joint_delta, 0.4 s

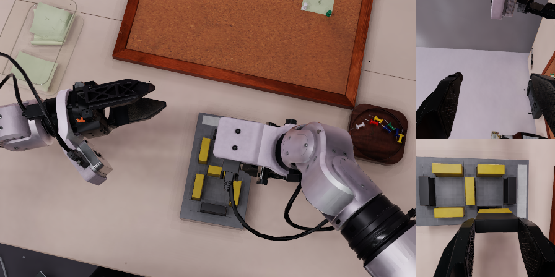R joints -95 -56 84 1 45 32 49, 315 -55 108, 9 45 -89, 99 5 12, 36. L joints -53 63 -52 24 32 -54 34, 330 77 211, 38 -91 15, 5 -14 -99, 64. Camera 143 -37 844, 23 5 -97, 23 -97 0

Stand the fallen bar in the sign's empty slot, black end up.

R500500500500500500500490 L529516509447421581457501
